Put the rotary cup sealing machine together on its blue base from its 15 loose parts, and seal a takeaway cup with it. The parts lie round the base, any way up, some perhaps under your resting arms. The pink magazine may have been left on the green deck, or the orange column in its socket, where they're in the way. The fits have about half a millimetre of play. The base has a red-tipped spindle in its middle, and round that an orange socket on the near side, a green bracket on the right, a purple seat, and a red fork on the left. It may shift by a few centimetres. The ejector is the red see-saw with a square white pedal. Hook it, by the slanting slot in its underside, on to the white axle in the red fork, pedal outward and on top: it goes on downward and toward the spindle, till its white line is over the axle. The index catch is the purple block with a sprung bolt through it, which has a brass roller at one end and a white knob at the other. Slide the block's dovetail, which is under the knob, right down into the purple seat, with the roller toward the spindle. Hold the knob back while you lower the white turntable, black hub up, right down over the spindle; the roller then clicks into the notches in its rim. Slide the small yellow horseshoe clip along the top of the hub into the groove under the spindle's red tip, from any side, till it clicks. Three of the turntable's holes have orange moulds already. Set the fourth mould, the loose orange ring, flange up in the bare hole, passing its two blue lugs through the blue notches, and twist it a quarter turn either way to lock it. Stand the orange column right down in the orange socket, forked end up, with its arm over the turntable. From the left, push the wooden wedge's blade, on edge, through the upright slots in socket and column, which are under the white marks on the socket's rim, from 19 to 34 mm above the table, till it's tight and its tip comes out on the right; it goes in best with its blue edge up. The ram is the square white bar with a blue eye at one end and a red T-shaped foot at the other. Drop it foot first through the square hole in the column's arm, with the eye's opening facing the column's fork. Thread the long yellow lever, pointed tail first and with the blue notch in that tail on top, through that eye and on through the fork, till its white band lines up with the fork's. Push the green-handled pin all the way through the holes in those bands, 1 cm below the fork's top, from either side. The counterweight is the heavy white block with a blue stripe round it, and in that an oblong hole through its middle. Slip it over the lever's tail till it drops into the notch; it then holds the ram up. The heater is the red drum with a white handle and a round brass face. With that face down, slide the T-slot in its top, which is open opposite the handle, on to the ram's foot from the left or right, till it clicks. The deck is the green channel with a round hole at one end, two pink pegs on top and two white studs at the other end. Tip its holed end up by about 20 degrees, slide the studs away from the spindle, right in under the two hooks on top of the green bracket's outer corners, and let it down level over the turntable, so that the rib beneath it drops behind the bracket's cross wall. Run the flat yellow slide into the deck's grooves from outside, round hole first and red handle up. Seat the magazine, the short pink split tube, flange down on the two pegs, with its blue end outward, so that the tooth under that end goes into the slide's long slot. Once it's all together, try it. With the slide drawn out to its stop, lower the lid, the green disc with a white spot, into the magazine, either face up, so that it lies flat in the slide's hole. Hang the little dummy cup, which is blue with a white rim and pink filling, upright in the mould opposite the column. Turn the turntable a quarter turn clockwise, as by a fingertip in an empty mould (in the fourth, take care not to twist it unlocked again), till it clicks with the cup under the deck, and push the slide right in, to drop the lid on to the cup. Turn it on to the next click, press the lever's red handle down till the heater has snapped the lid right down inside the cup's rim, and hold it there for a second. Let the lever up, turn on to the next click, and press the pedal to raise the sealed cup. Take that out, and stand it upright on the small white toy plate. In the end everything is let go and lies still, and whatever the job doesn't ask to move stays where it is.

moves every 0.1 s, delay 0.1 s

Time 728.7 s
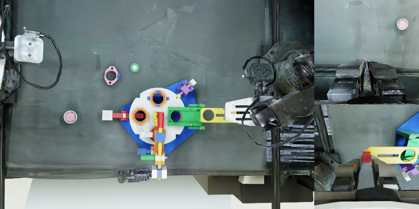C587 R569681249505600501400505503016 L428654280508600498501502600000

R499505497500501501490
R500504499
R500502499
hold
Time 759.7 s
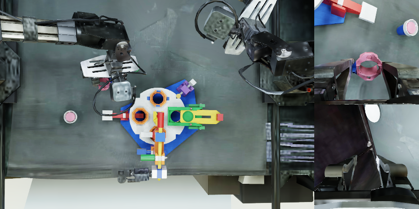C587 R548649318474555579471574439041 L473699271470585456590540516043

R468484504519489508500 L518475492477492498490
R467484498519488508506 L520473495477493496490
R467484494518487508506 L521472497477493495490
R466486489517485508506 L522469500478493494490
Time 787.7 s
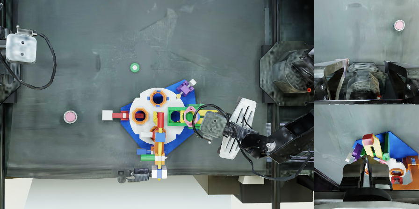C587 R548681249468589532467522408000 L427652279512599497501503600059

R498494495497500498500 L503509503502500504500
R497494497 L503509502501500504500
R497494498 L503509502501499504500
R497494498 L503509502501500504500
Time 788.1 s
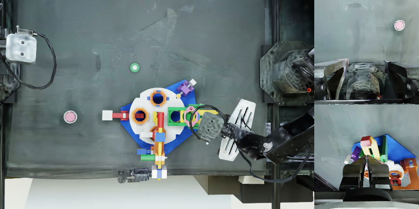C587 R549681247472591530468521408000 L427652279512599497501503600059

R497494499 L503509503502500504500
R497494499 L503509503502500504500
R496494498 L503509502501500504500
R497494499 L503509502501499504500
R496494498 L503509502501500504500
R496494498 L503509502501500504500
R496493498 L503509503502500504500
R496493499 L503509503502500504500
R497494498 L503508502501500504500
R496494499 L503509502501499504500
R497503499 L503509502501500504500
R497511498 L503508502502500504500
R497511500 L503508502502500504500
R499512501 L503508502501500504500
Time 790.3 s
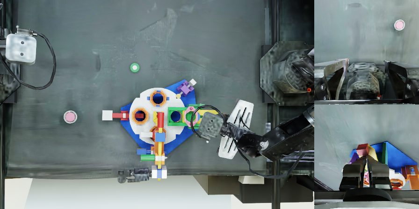C587 R551688247471591530468520408000 L427652279511599497501503600059

R509497498 L503509502501500504500
R508498498 L503509502501499504500
R506499499 L503509503502499504500
R505499499 L503509503502499504500
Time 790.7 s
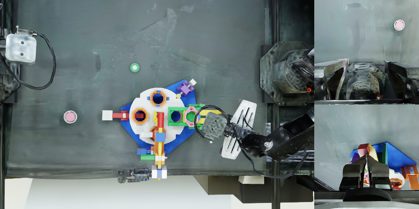C587 R552688247470591530468520408000 L427652279512599496501503600059

R505499499 L503509502501500504500
R504498499 L503509502501500504500
R505499499 L503509502501500504500
R505499499 L503509503502500504500
R505499499 L503509503502500504500
R504498499 L503509502501500504500
R504498499 L503509502501499504500
R504499499 L503509502501500504500
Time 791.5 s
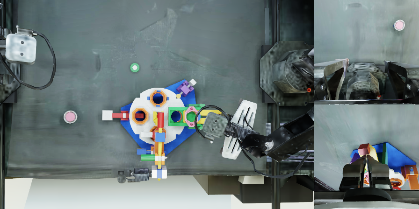C587 R552688247470591530468520407000 L427652279512599497501503600059

R504500500 L503509502501500504500
R504500499 L503509503502500504500
R503499499 L503509503502500504500
R503499499 L503509502501500504500
R503499499 L503509502501500504500
R503499499 L503509502501500504500
R503499499 L503509503502500504500
R503500499 L503509503502500504500
R502501499 L503509502501500504500
L503509502501500504500
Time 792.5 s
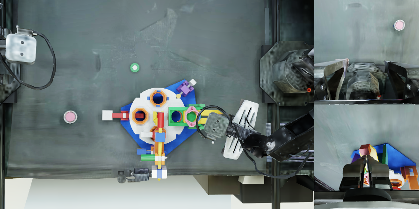C587 R553688247471591530468520407000 L427652279512599497501503600059

L503509502501500504500
R498499500 L503509503502500504500
R498499500 L503509503502500504500
L503509502501500504500
L503509502501500504500
R492489501 L503509502501500504500
R486478501 L503509503502500504500
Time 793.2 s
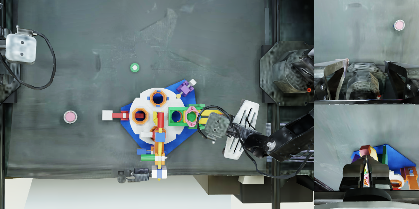C587 R553687247471591530468520407000 L427652279512599497501503600059

R486476501 L503509503502500504500
R489480500 L503509502501500504500
R493486499 L503509502501500504500
R495491498 L503509502501500504500
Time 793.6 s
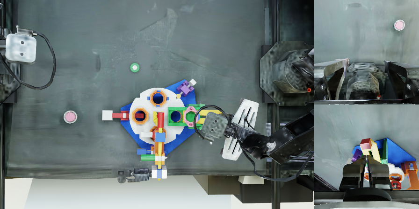C587 R551682248472591530468521408000 L427652279512599497501503600059

R492491498 L503509503502500504500
R489490498499499501500 L503508502502500504500
R479482497500496500500 L503509502501500504500
R469475496500494498500 L503509502501500504500
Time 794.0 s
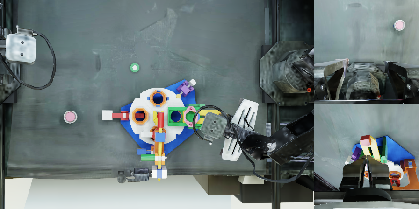C587 R549680247471591530470521407000 L427652279512599497501503600059

R457466498500492497500 L503508502501500504500
R450461501499491497500 L503509503502500504500
R447457505499489498500 L503508503502500504500
R446456508499488498500 L503508502501500504500
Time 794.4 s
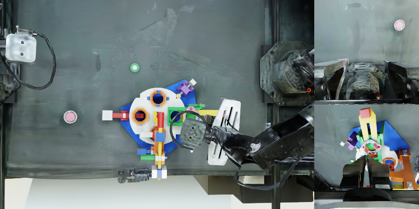C587 R533668247473592527484523404000 L427652279511599497501503600059

R447457512499488498500 L503509502501499504500
R449457516499488498500 L503509502501500504500
R453470519500488496514 L504508503502500503500
R457483521501488495508 L503509503502500504500
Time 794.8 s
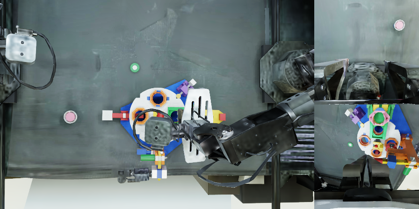C587 R518658251474594523500524403002 L427652279511599497501503600059

R469492515501492496500 L503509502501500504500
R474502514501493495506 L503509502501500504500
R474511515501492492508 L503509502501500504500
R474515517501492491505 L503508503502500504500
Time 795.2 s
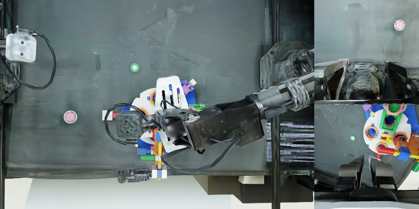C587 R508658256480595523514526404012 L427652279512599497501503600059

R475518521500493491510 L503509503502500504500
R476520520500492491510 L503508502501500504500
R477521521500492490506 L503508502501500504500
R479522522499492490511 L503509502501500504500
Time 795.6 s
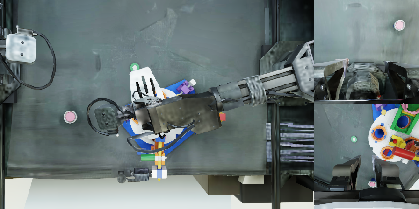C587 R500670263493597523529524407024 L427652279511599497501503600059

R480522523498492491510 L504508503502500503500
R480523523497492491506 L503508502502500504500
R486511517498495495500 L503509502501500504500
R488512516497495495510 L503508502501500504500
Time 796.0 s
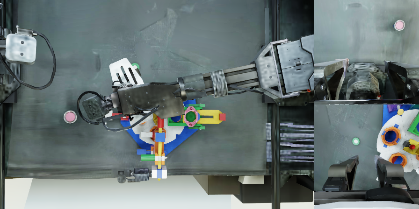C587 R495680270505597522540518410033 L427652279512599497501503600059

R487516518496493495510 L503509503501499504500
R486522523496492493506 L503509503502500504500
R489511519497495496500 L503509502502500504500
R491510517497496497509 L503508502501500504500
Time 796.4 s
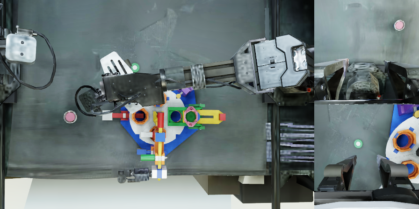C587 R492690276513597520549511413043 L427652279512599497501503600059

R491511515496495497509 L503509502501500504500
R491513515496495497505 L503509502501500504500
R492510516496496497500 L503508502501500504500
R493503512497497499500 L503509503502500504500
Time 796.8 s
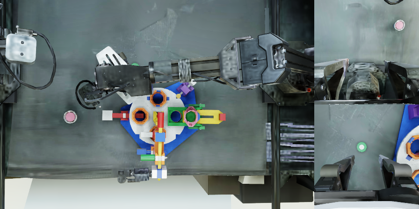C587 R491696280519597518554505416051 L427652279512599497501503600059

R495500507498498501500 L503508503502500504500
R496500505498499502500 L503509502501500504500
R497500504498499502500 L503509503501499504500
R498501506 L503508502501500504500
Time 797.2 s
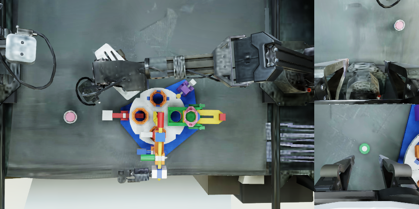C587 R490700282520596517555503417051 L427652279511599497501503600059

R499502506 L503509502502500504500
R499502505498499501500 L503508503502500504500
R499502504 L503508503501500504500
R499500504 L503508502501500504500
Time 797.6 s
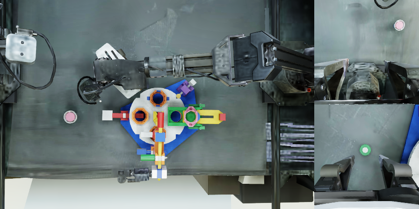C587 R490702283520596517555503417051 L427652279511599497501503600059

R498496504 L503508502501500503500
R498494503 L503508503502499504500
R498494503 L504509503502500504500
R498494503 L504509502501500504500
R498494503 L503508502501500504500
R498493503 L503508502501499503500
R498493502 L503508503502500503500
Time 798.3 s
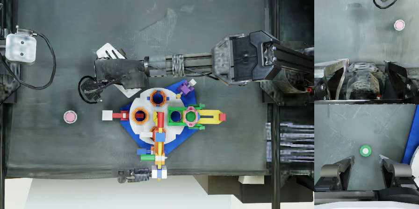C587 R491704283521597516556502417051 L427652279512599497501503600059

R498493502 L503509503502500504500
R498494502 L503509502501500504500
R498494500 L503509502501499504500
R498494500 L503509502501500504500
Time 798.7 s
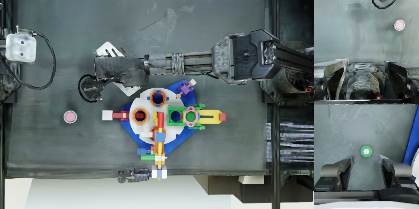C587 R491704284520597515556501417051 L427652279512599497501503600059

R498494499 L503509502501500504500
R498495500 L503509503502500504500
R499495499 L503509503502499504500
R498495500 L503509502501500504500
R498495499 L503509502501500504500
R499495500 L503509502501500504500
R498495500 L503509503502499504500
R498495499 L503509503502499504500
R498495500 L503509502501500504500
R499495500 L503509502501500504500
R498496500 L503509502501500504500
R500502501 L503509503502500504500
R501509502 L503509503502500504500
R502507502 L503509502501500504500
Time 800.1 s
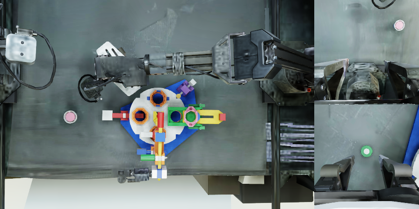C587 R491705284520597515556502417051 L427652279512599497501503600059

R501507501 L503509502501499504500
R502508501 L503509502501500504500
R502509502 L503509503502500504500
R501505502 L503509503502500504500
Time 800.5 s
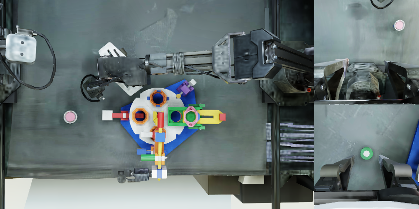C587 R491708285520597515556502417051 L427652279512599497501503600059

R501504501 L503509502501500504500
R502505501 L503509502501499504500
R502506501 L503509502501500504500
R502506502 L503509503502500504500
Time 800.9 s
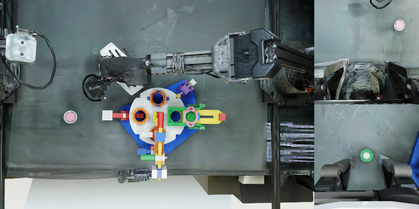C587 R492711285520597515556501417051 L427652279512599497501503600059

R502506502 L503509503502500504500
R501504501 L503509502501500504500
R500502501 L503509502501499504500
L503509502501500504500
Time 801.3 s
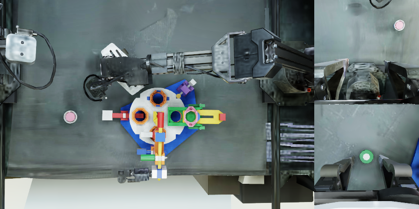C587 R492712285519597515557502418051 L427652279512599497501503600059

R501502501 L503509503502500504500
L503509502502500504500
R500502501 L503509502501500504500
R500502501 L503509502501500504500
R501502501 L503509502501500504500
R501502501 L503509503502500504500
L503509503502500504500
L503509502501500504500
L503509502501500504500
L503509502501500504500
L503509503502500504500
L503509503502500504500
L503509502501500504500
L503509502501499504500
R501502500 L503509502501500504500
L503509502501500504500
R500502500500500499460 L503509502501500504500
R500502500500500499460 L503509503502500504500
